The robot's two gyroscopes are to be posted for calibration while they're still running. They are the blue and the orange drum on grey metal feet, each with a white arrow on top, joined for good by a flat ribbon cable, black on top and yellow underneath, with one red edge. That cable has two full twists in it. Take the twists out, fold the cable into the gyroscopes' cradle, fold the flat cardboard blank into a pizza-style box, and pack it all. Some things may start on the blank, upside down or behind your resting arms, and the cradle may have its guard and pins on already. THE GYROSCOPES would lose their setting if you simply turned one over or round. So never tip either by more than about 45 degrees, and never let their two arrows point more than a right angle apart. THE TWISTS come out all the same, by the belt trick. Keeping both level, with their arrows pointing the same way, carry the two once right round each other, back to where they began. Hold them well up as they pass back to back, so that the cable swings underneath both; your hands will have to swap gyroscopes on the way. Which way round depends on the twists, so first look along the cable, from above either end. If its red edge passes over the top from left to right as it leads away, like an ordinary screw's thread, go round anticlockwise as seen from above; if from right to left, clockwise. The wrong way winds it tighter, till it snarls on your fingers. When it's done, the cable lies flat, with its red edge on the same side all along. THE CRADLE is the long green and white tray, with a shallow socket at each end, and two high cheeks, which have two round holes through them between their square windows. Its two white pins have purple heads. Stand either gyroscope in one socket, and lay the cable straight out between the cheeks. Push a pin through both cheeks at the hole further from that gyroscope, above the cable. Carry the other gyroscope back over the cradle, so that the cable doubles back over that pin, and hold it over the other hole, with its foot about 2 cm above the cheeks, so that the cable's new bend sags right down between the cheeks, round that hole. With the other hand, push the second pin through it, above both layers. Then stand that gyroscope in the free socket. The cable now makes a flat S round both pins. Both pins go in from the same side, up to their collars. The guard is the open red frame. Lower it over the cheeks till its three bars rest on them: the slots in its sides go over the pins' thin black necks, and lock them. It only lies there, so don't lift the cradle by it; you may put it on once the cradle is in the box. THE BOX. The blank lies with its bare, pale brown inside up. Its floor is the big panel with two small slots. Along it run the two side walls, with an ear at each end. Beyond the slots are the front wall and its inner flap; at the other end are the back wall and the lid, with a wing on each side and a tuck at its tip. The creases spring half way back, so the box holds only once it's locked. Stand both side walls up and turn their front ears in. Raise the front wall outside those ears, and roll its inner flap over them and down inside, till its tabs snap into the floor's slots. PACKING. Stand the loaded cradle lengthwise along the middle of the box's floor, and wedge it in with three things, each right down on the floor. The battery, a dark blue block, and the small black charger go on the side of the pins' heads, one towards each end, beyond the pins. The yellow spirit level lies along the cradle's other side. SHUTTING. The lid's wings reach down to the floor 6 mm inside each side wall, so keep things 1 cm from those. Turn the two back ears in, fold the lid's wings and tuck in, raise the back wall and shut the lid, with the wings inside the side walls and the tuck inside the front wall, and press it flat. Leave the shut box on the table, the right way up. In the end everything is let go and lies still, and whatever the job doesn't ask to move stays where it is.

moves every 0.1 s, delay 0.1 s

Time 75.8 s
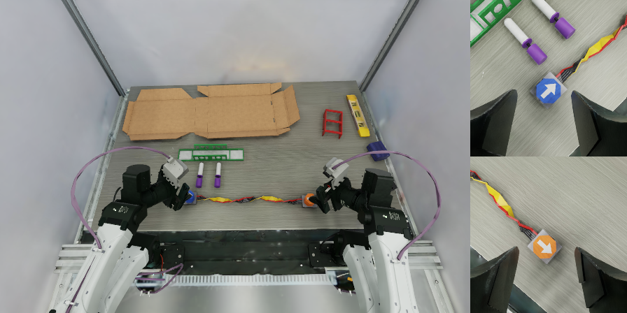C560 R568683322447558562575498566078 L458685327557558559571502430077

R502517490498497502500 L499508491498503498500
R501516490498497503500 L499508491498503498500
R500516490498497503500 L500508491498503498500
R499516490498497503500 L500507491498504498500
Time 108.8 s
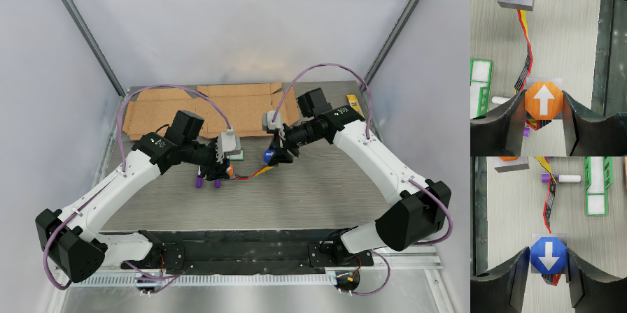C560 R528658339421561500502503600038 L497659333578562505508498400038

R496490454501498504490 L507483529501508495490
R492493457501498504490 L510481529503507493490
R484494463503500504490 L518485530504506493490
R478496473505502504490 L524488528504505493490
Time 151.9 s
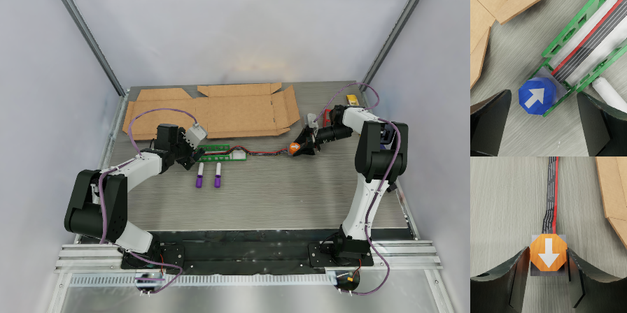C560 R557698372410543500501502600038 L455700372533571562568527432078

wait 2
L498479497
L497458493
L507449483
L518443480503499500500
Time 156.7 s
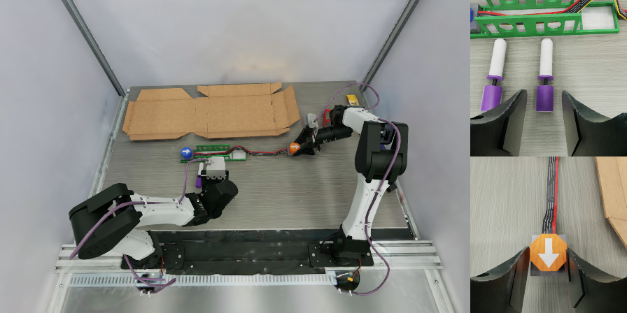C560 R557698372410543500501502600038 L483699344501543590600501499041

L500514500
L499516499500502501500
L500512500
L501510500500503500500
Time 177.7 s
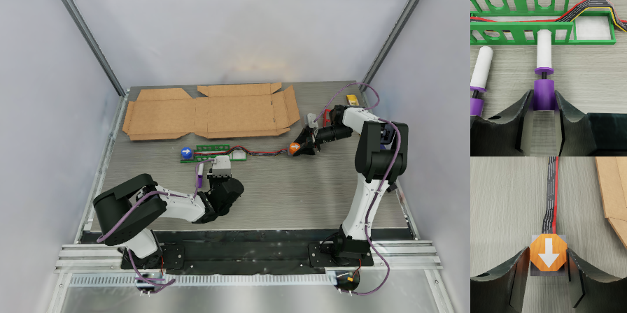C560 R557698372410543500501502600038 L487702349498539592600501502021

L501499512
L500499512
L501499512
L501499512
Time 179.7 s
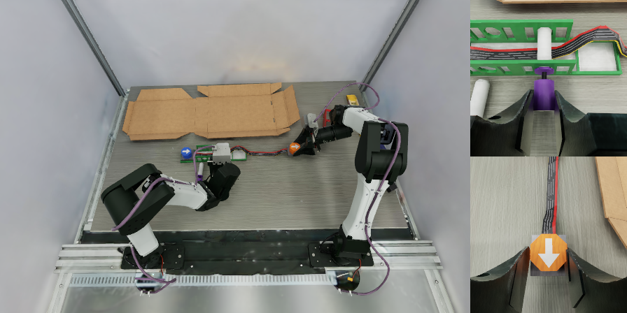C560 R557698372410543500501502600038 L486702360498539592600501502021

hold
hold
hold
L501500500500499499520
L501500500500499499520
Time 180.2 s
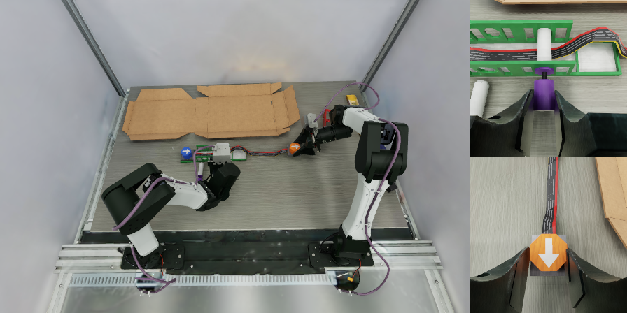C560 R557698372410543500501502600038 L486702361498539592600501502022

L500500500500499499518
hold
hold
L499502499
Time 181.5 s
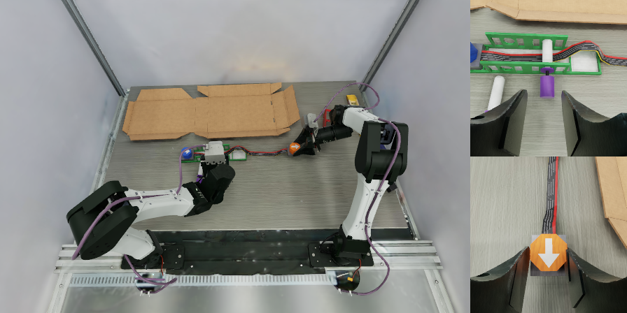C560 R557698372410543500501502600038 L483688354500535594600494502040

R479478503 L456519473495501508500
R473470504501498500490 L460522477494505506500
R470466506 L463528479493509506500
R473468507501499500490 L467534480492510506500
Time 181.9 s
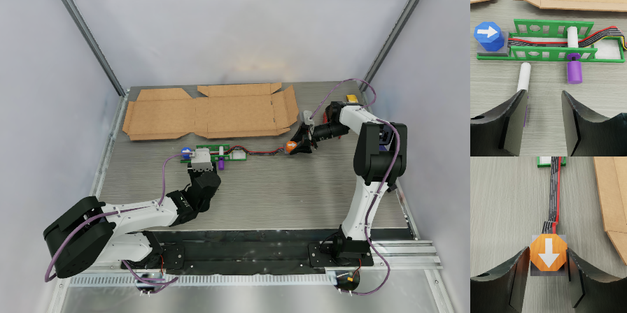C560 R551692372410544498499504600038 L471692347500538592600497502040

R470468506 L482525484494510505500
R466467506501499501490 L497512491497508502500
R473474505 L502506494499506501500
R468473507 L500506494499504501500
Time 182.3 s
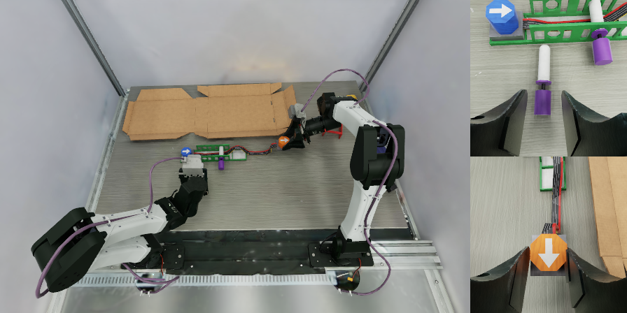C560 R542685372410544495497505600038 L467697345504542591600499496040

R465474507 L498507494499503502500
R471477507 L497508493498503502500
R465475507504501501490 L496508493498502502500
R462475509504501500490 L496508493498502502500
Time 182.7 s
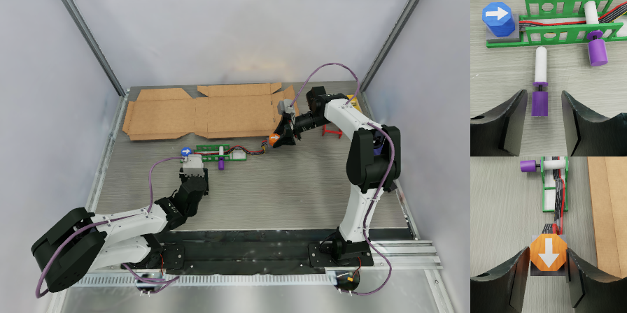C560 R533680372410543494496507600038 L467696345505541591600499495040

R469479510504502500490 L496508493498502502500
R465478510505502500490 L496508493498502502500
R463477511506503499490 L496508493498502502500
R471478513507503499490 L495508493498502502500
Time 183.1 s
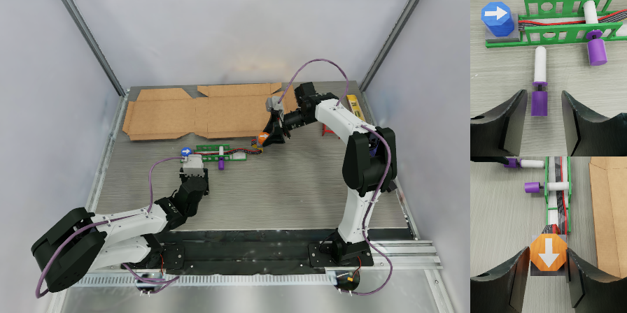C560 R521677371410543492496510599038 L467696345505542591600499495040

R465477513507503499490 L495508493498502502500
R461476514507503500490 L496507494498501502500
R468478515508503500490 L496507495
R462480514508503500490 L496507495498501502500
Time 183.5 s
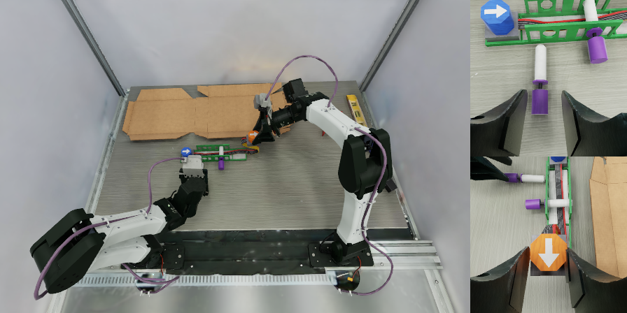C560 R512673371410543492495509599038 L467697345506542591600499494040

R459484514507503500490 L496507495
R466488515507504500490 L496507495
R461492515507504500490 L496507495498501502500
R457498516506504500490 L496507495
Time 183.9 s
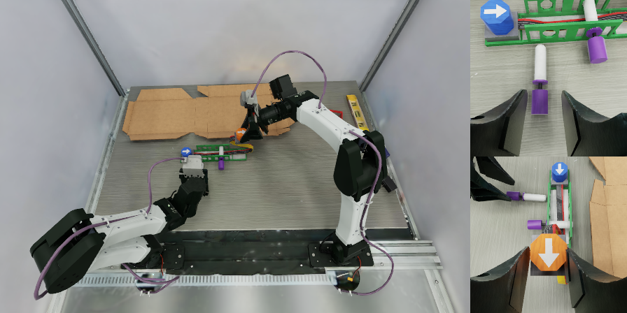C560 R503669369410543491494508600038 L467697344506542591600499494040

R464500519506505500490 L496506496
R460501519506504500490 L497504497
R462502519506505500490 L498503498
R462501520506505501490 L499502499
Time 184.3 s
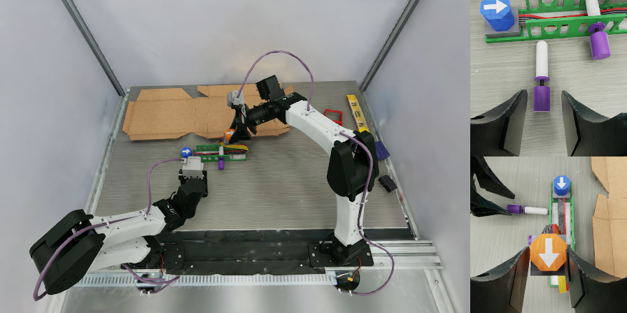C560 R493669369411544491495509599038 L466698344506542590600499493040

R470500519507504501490 L499503498
R473499518507504501490 L499503498
R476498519507505501490 L498503498
R476498520507505502490 L499502499
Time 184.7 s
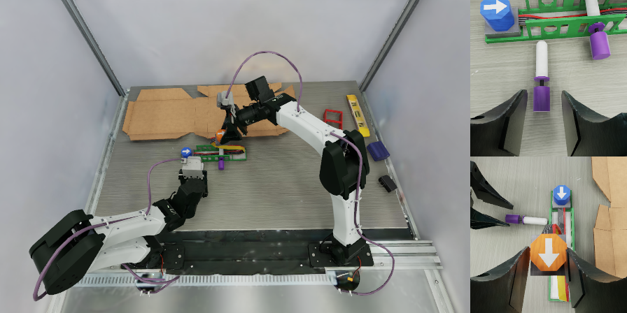C560 R487669369411545491495509599038 L466698344506542590600499493040

R476499518507504502490 L499503498
R477500518507504502490 L499502499
R478499518508504502490 L499502499
R479499518508504502490 L499502499
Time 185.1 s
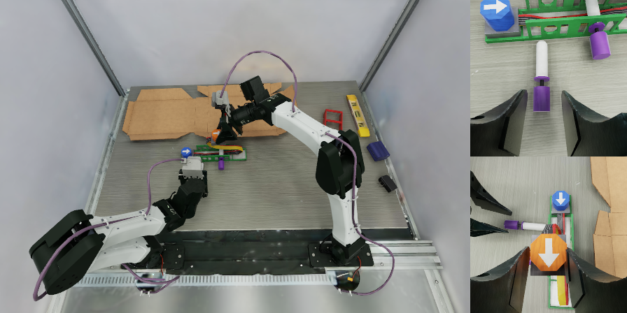C560 R483669369411545491495510599038 L466698344506542590600499493040

R479498518508504502490 L499502499
R480497518508504502490 L499502499
R483498518508504502490 L499502499
R486498518508504502490 L499502499
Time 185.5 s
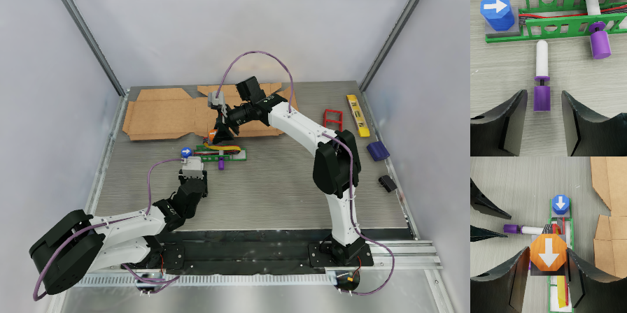C560 R481669369411545491495510599038 L466698344506543590600500493040

R488498518508504502490
R488498519508504503490
R488498518508503503490
R488498518508503503490
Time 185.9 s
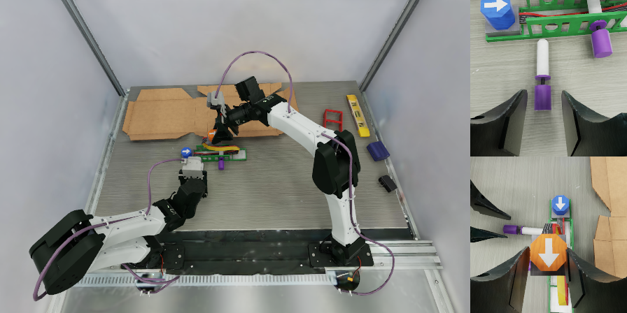C560 R481669369411545492496510599038 L466698343506543590600500493040

R488498518507503502490
R488498518507503502490
R489499518507503502490
R490500515507503502490
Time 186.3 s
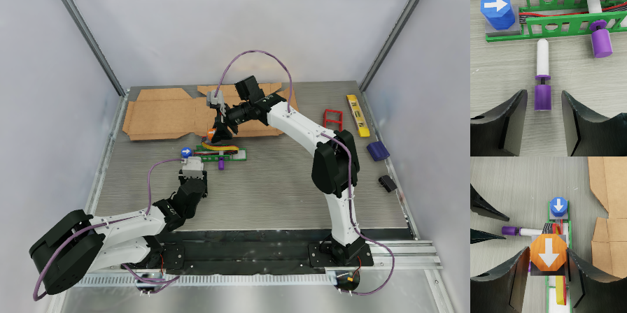C560 R480669370411545492496509600038 L466698343506543590600500493040

R490501515507503502490
R490501515507503502490
R490501515507503502490
R490501515507503502490
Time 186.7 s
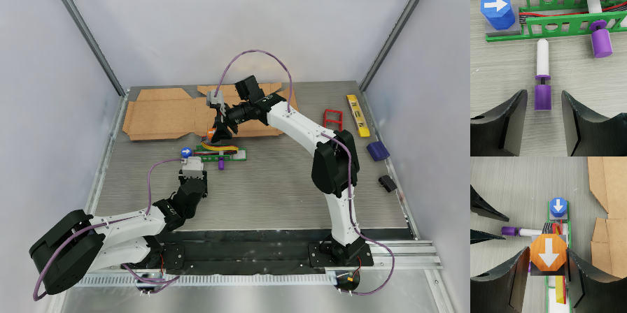C560 R480669370411545492496509600038 L466698343506543590600500493040

R490501515507503502490
R491501514506503502490
R492500512505503502490
R494497509504502502490
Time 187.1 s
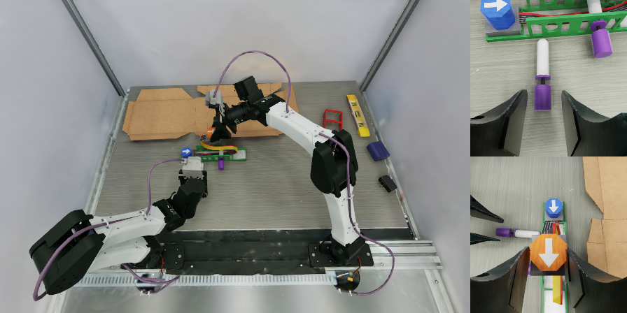C560 R479670372411545495497506600038 L466698343506543590600500493040

R496495507504501502490
R496494506504501502490
R496495505503501502490
R496495505503501502490
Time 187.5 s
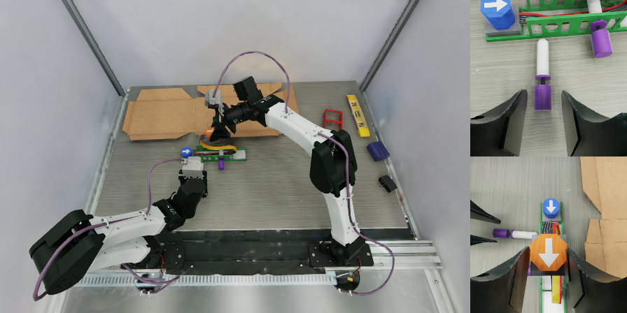C560 R479670372411545496498506600038 L466698343506543590600500493040

R497495505503500502490
R497495504503500502490
R497495504503500502490
R497495504503500502490
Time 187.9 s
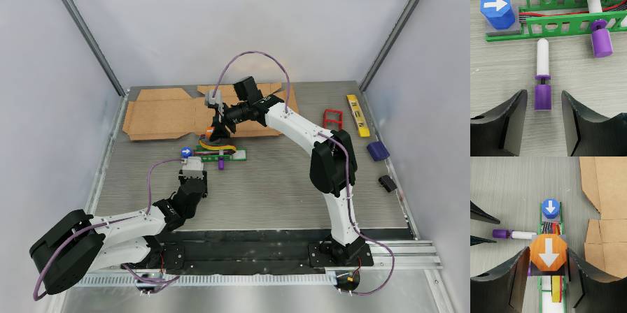C560 R478670372411545496498506600038 L466698343506543590600500493040

R497495504503500502490
R497495504503500502490
R497495504503500501490
R498496503
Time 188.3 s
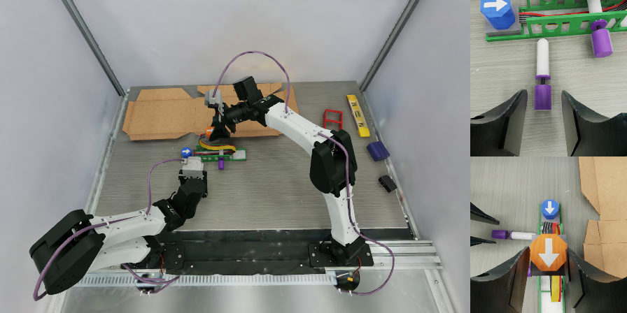C560 R478670373410544496498505600038 L466698343506543590600500493040

R498497503
R498498502
R498498502
R499498502
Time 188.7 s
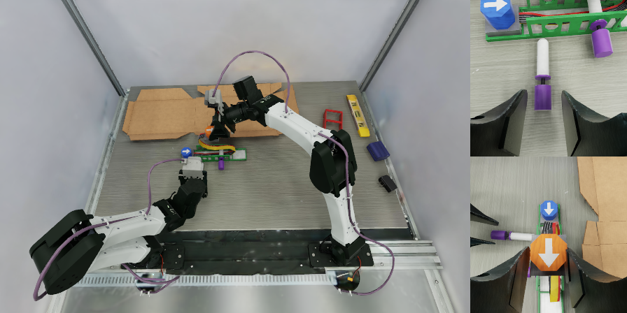C560 R478669373410544496498504600038 L466698343506543590600500493040

R499498502
R499497502
R499497502
R499497502
R499498503
R499497502
R499498502
R499499502
R499499502
R495504499 L500505500
R491510497500500501490 L499510500
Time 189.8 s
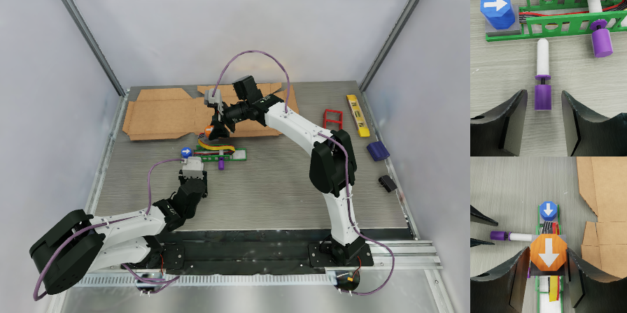C560 R477669373410544497498503600038 L466700343506544590600501493040

R488516495 L499515501
R488523493 L501513503
R491529494498500499490 L504508506504499497500
R492531496 L505505508505499496500
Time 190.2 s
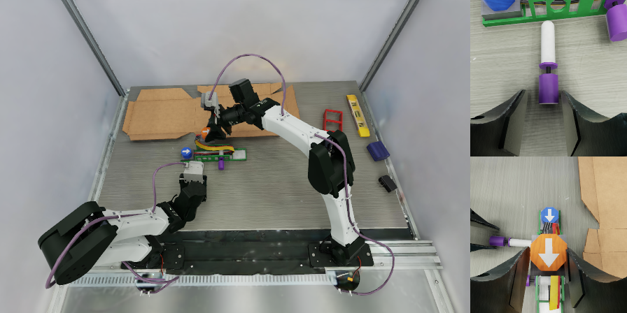C560 R474672371410543496497503600038 L464707342504547588600505493040

R494529499 L506499508505499495500
R496526500 L503498505504499496500
R497522500 L501498502
R499516500 L501498502
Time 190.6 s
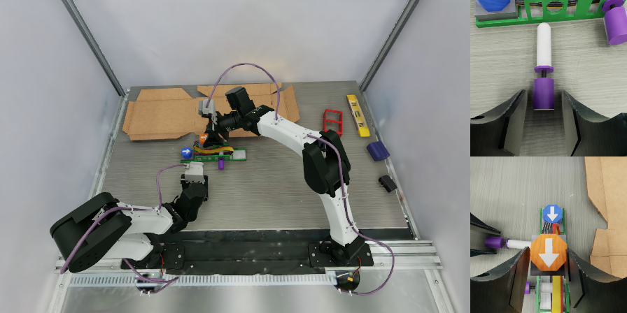C560 R472679371410543495496503600038 L466707343505544590600501494040

R499514500 L501498502
R500515499 L500498502
R500517499 L500498502
R500520498 L500498502
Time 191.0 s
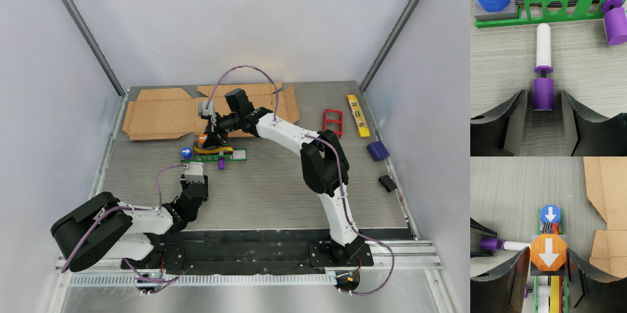C560 R471680371409542496497502600038 L466707343505544590600501494040

R500521497497500499490 L500498502
R500517497 L500498502
R501513497 L500498502
R501510497 L500498502
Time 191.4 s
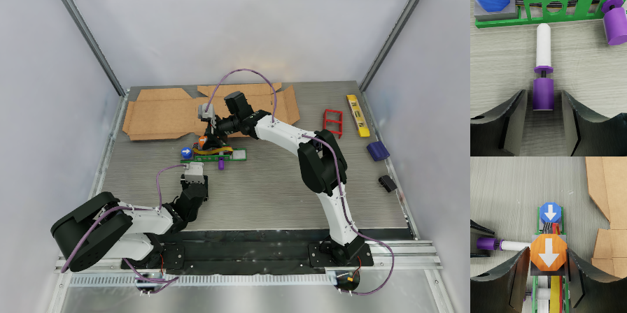C560 R471683372410543496497503600038 L466707343505544590600501494040

R502508497 L500498502
R502508497 L500498501
R502508496 L500498501
R502508496 L500498501
R502508496 L500498501
R502508496 L500498501
R502508496 L500498501
R502508497 L500498501
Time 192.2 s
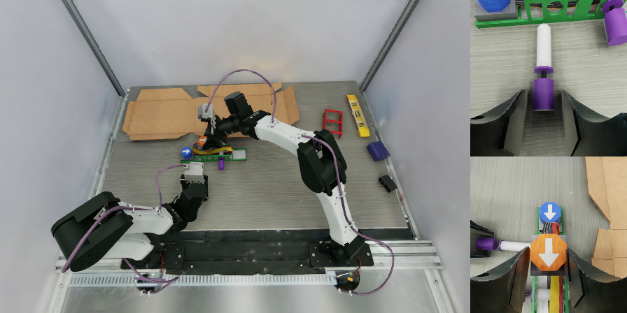C560 R471684372410543496497503600038 L466707343505543590600501494040

R502505497 L500498501
R501503498 L500498501
R501502499
R500502499
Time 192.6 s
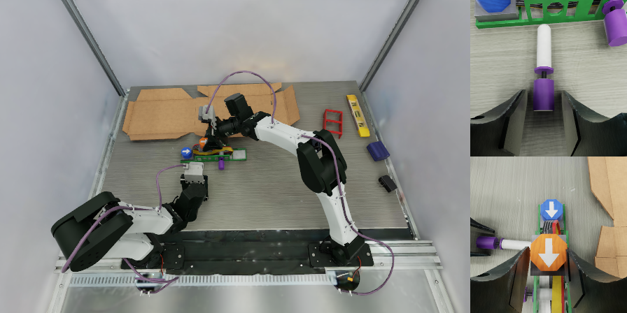C560 R471685371410543496497504600038 L466707344505543590600500494040

R501502499
R500501499
R500502499
R500501499
R500502499
R500502499
R500502499
R501501499
R500501499
hold
L500500500500500500460
R501502499 L500500500500500501460
R501501499 L500500500500500500475
R500501499 L500500500500500500480
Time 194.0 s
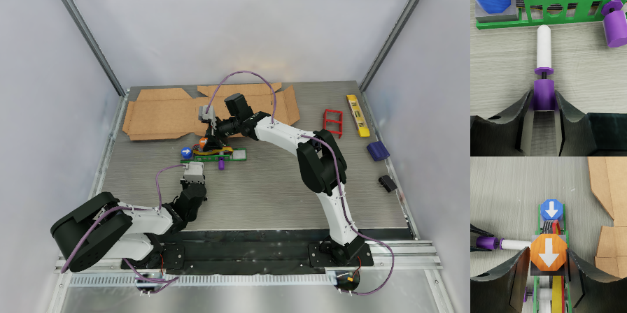C560 R471685371410543496497504600038 L466707344505543590600500494021

R500502499 L500500500500500500480
R500501499 L500500500500500500480
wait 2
L503497499500498500490
L506494497501497500490
L509492496501495500490
L513489496501495500490
L514487498501494499490
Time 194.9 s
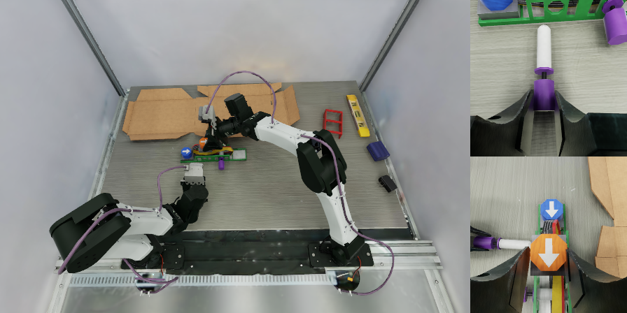C560 R471685371410543496497504600038 L467705342503542591600501496021

L512487499502493499490
L507490501501493500490
L503493503500494500490
L501496504500496501490
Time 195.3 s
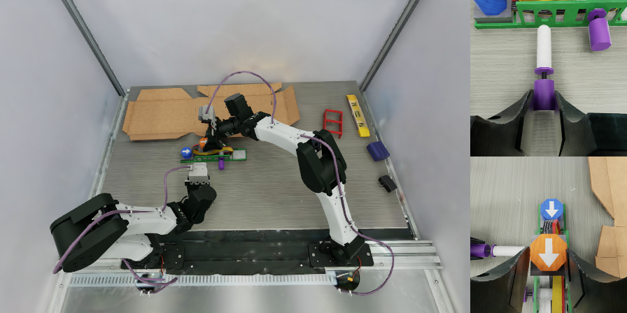C560 R471685371410543496497504600038 L470703342500541591600500501021

L501498503
L502498502
L503498502
L503498502
L502498502
L502499502
L503498502
L503499502
L503498502
L502498502
L503498502
L503499502
L503499502
L502499502
L502499502
L503499502
L503499502
L503498502
L503498502
L503499502
L503499502
L502498502
L502499502
L502499502
L503499502
L503498502
L503499502
L503498502
L503499502
L503499502
L503498502
L503499502
L503499502
L502499502
L503498502
L503498502
L503499502
L502498502
L502499502
L503498502
L503498502
L503499502
L503498502
L503498502
L503498502
L503498502
L503498502
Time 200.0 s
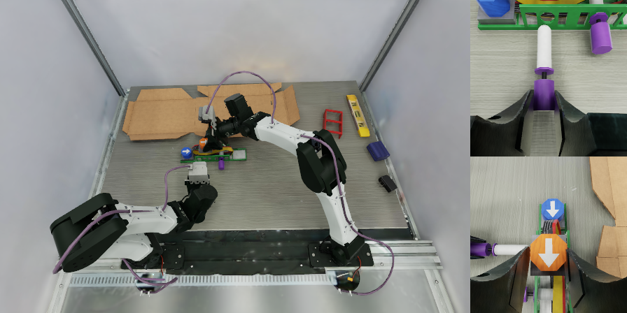C560 R471685371410543495497505600038 L469702342498541591600500502021

L502499502
hold
hold
hold
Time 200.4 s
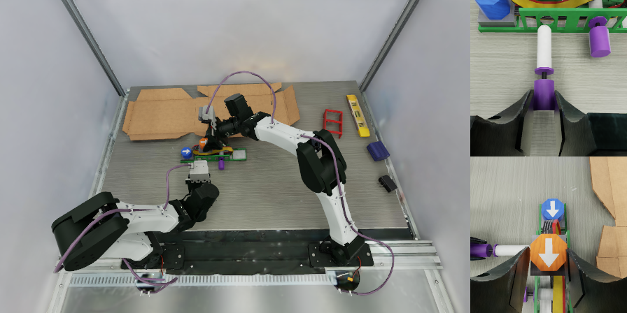C560 R471685371410543495497505600038 L470702343497541591600501503021

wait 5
R501502500 L502500501
R500504500 L502500502
R500505500 L502500503
R500507500 L502499504
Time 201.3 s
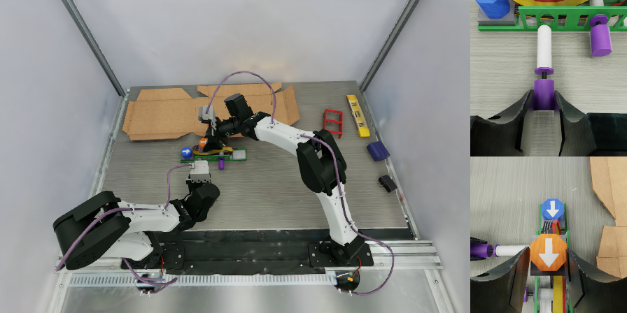C560 R471685371410543495497505600038 L470702343497541591600501503021

R500507500 L502499505500499499490
R500506500 L502498506
R500506500 L502498505
R501505500 L501499503
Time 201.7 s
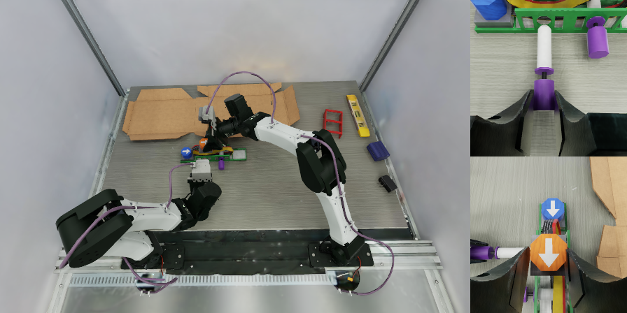C560 R471686371410543495497505600038 L471702344497541591600501503021

R500505500
R500505500
R500505500
R500505500
R500505500
R501505500
R501505500
